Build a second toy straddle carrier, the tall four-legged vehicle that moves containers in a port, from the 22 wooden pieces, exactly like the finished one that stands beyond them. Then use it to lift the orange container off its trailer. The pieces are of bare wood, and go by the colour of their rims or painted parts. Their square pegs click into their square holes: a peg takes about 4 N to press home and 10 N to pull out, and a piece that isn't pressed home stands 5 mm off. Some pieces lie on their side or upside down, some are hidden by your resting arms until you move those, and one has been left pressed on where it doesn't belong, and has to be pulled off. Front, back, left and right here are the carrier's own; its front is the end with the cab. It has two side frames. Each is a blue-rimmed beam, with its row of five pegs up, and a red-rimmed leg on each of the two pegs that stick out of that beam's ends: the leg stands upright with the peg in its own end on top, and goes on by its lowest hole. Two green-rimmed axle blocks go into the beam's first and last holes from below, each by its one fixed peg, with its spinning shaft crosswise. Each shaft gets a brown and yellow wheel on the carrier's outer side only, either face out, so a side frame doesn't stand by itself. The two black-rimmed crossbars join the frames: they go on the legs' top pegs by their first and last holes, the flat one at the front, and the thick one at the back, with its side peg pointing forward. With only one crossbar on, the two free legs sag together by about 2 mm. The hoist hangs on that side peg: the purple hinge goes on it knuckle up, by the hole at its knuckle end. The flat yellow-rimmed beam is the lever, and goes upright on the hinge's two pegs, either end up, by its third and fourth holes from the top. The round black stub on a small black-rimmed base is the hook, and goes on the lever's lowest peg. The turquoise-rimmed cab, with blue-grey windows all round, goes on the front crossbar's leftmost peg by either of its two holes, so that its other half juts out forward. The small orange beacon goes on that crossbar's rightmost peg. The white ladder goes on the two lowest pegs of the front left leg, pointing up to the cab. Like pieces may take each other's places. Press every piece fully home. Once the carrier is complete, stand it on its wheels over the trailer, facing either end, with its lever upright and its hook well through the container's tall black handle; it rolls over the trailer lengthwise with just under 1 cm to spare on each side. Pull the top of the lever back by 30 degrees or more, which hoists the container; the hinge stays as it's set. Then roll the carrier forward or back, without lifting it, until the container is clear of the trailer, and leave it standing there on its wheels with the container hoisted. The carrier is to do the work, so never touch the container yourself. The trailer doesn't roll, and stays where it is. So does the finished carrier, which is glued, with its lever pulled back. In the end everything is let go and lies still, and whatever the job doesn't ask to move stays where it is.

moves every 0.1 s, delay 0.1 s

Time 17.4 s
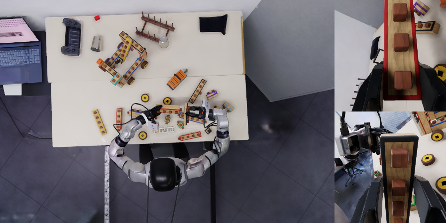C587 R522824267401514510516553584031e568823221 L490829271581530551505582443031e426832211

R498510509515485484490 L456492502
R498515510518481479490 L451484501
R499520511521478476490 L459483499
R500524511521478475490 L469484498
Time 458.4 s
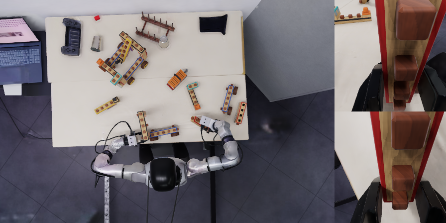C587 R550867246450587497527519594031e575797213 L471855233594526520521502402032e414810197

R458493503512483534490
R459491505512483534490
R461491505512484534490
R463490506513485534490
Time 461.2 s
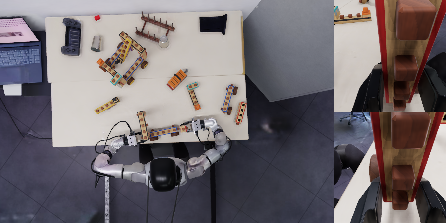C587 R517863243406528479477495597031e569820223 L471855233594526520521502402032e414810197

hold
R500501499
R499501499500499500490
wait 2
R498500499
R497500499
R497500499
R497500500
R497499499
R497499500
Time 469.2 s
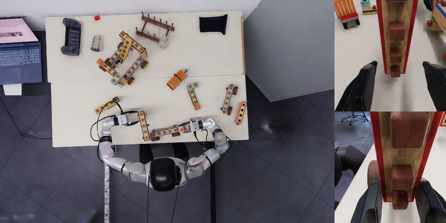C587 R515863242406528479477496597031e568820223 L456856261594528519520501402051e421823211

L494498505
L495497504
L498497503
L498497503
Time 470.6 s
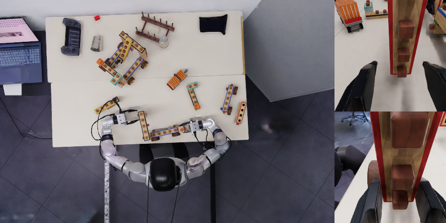C587 R515863242406528479477496597031e568820223 L458856264594526522522503403051e423825212

L522509501
L521509501
L516507501
L514506500
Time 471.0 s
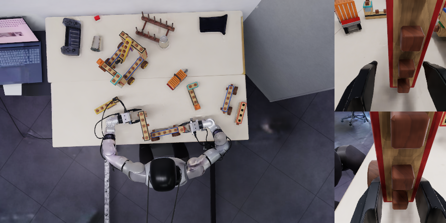C587 R515863242406528479477496597031e568820223 L463858265594527523523502403051e423825213

L509504499500502500460
L505503498500502500460
L503503498500501500463
L501502499500500500470
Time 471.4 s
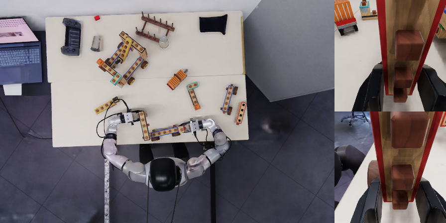C587 R515863242406528479477496597031e568820223 L465859264594526521522502402031e424825213

L501502499500500500470
L501502499500500501470
L501502499
L501502499
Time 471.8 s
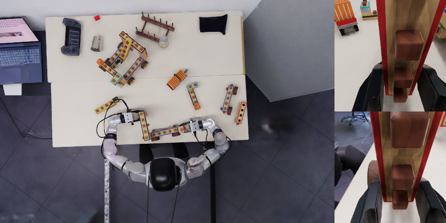C587 R515863242406528479477496597031e568820223 L465859264594526522522502402031e424825213

L501502499
hold
hold
hold
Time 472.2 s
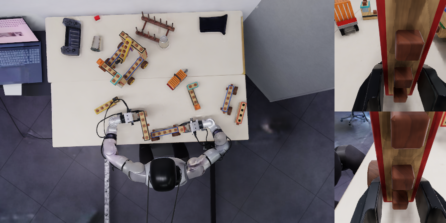C587 R516863242406528479477496597031e568820223 L465859264594526522522502403031e424825213

R500498499 L501499500
R500496499 L501497500
R500497499 L500497500
R499498499 L500497500
R499498500 L500497500
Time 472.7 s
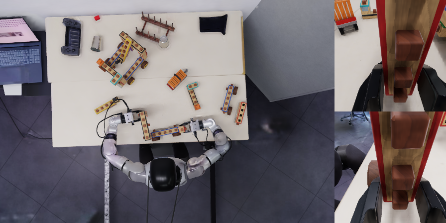C587 R516863242406529479477496597031e569819223 L465859264594527522522502403031e423825213

R499498500 L499497500
R499498500 L500497500
R499498500 L499497500
L500497501
L500498501
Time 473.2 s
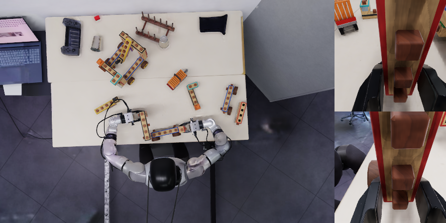C587 R516863242406528479477496597031e569819223 L465859264594527522522502402031e423825213

L499498501
L499498501
L500498501
L500498501
hold
R500500500500500501521
R500500500500500501521
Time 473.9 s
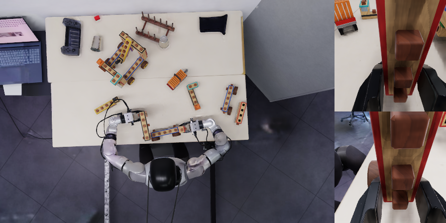C587 R515861243406526480478494597041e569819223 L465858264594527522522502402031e423825213

R500501500499500500517
R502505498
R502505499
R501503499
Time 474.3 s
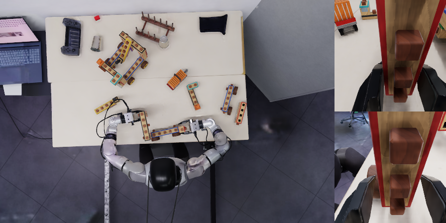C587 R515861242406526479477495597051e569819223 L465858264594527521522502402031e423825213

R501502499
R508499501
R516497503
R529490507500502499500
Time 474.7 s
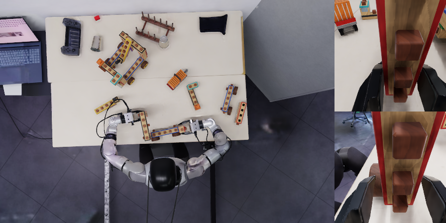C587 R517862242406526478476497597051e569818222 L465858264594527522522502402031e423825213

R537483510501504499500
R545468514500513496500
R548456517498522495500
R548449516496527494500
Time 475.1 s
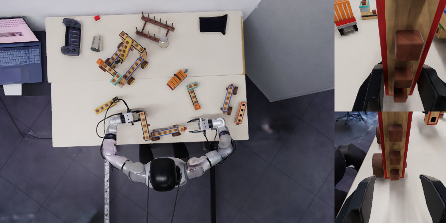C587 R534852247406533492491498600051e573811217 L465858264594527521522502402031e423825213

R544449516496527495500
R545456518496530494500
R547462520495533493500
R547471522495536492500
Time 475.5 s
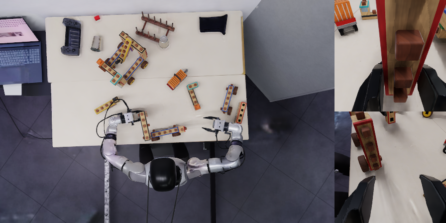C587 R551836253412542524527501596051e576795205 L465858264594527522522502402031e423825213

R547476524495539490500
R544486524494540490500
R543492523494540489500
R539502522494539488500
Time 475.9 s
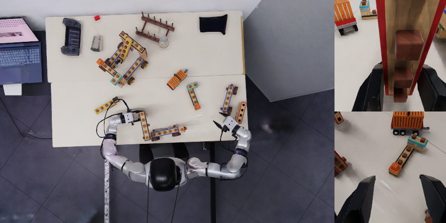C587 R567829261439554558569500572051e575788197 L465858264594527522522502402031e423825213

R538506522495540488500
R533515522494539488500
R530520521495540488500
R524533521495540488500
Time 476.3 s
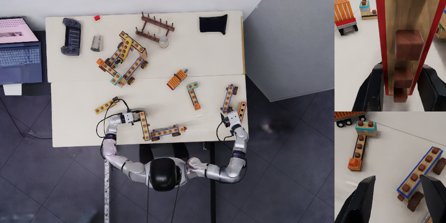C587 R579834270481565574594491532051e574787196 L465858264594527522522502402031e423825213

R518544520495540488500
R512549517495537489500
R511548514496534489500
R510536509498526491500
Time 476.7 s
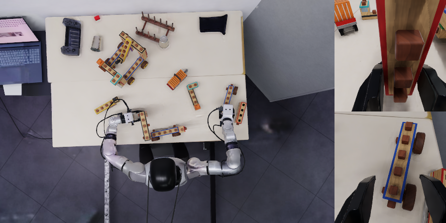C587 R581854277524570567597479488051e576795207 L465858264594527522522502402031e423825213

R512525507499520492500
R512509504501512494500
R508501502501506497500
R507496501502502498500
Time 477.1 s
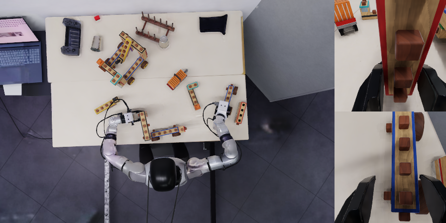C587 R583859278536569563593474476051e576800213 L465858264594527522522502402031e423825213

R504497501
R504496501
R503496501
R502497501
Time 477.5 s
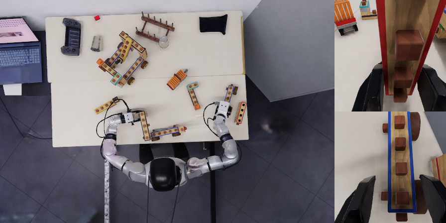C587 R583859278536569563593474475051e576800213 L465858264594527522522502402031e423825213

R501498502
R501498501
R501498501
hold
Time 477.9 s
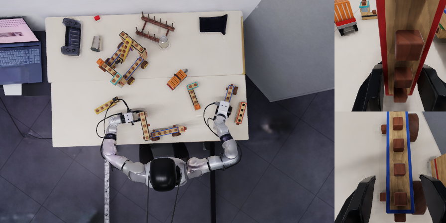C587 R584859278537568563593473475051e576800213 L465858264594527522522502402031e423825213

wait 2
R502502502
R503505504500500499500
R506510509
R507514512
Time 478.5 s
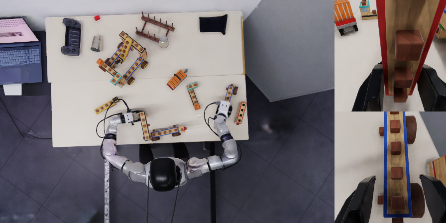C587 R585860280537568564593473475051e575802215 L465858264594527522522502402031e423825213

R510515512
R510514511
R508511508
R506509505e499514503
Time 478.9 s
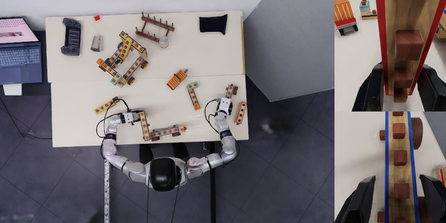C587 R587864284537567564593473475051e574806217 L465858264594527522522502402031e423825213

R504505501499501499460e500510500
R500501502500500499460
R498495506502500500463
R499497504501500500470
